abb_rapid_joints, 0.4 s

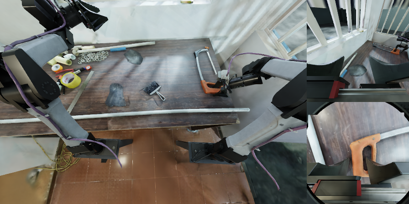R joints -25 125 87 -67 -39 -113, 356 -378 18, 9 66 -75, 99 -13 0, 59. L joints 12 125 102 37 63 -15, 588 268 308, 62 -78 11, -78 -62 3, 87. Camera 65 1 571, 34 2 -94, 4 -100 -1
T_ROB_R: MoveAbsJ [-25.2,125.4,86.6,-66.5,-39.0,-113.4], vmax, fine, tool0;
T_ROB_R: g_MoveTo 59.1;
T_ROB_L: MoveAbsJ [12.4,125.1,102.3,37.2,63.0,-14.5], vmax, fine, tool0;
T_ROB_L: g_MoveTo 87.0;

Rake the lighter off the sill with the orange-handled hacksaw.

T_ROB_R: MoveAbsJ [-25.1,125.5,86.5,-66.7,-38.3,-113.0], vmax, fine, tool0;
T_ROB_R: g_MoveTo 0.0;
